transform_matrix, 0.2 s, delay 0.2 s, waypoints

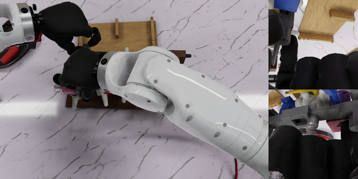R 364 147 130, -32 36 -88, -76 -64 1, 12, tips -10 -132 204, -3 -145 194, -24 -125 103, -9 -127 94, 10 -120 89. L 483 130 128, -35 -35 -87, 70 -72 0, 10, tips 4 150 190, 4 160 183, -15 136 94, 0 135 82, 16 126 79. Camera 151 -2 700, 35 2 -93, 0 -100 -2
right matrix: 0.561 -0.765 -0.316 0.364 -0.673 -0.644 0.364 0.147 -0.482 0.009 -0.876 0.130; gripper: 0.012; thumb: -0.010 -0.132 0.204; index: -0.003 -0.145 0.194; middle: -0.024 -0.125 0.103; ring: -0.009 -0.127 0.094; little: 0.010 -0.120 0.089
left matrix: 0.624 0.697 -0.352 0.483 0.605 -0.717 -0.346 0.130 -0.494 0.003 -0.870 0.128; gripper: 0.010; thumb: 0.004 0.150 0.190; index: 0.004 0.160 0.183; middle: -0.015 0.136 0.094; ring: 0.000 0.135 0.082; little: 0.016 0.126 0.079

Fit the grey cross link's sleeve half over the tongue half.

right matrix: 0.588 -0.748 -0.308 0.359 -0.664 -0.664 0.345 0.142 -0.462 0.002 -0.887 0.130; gripper: 0.000; index: -0.003 -0.147 0.195
left matrix: 0.578 0.734 -0.357 0.482 0.639 -0.679 -0.361 0.130 -0.507 -0.019 -0.862 0.127; gripper: 0.000
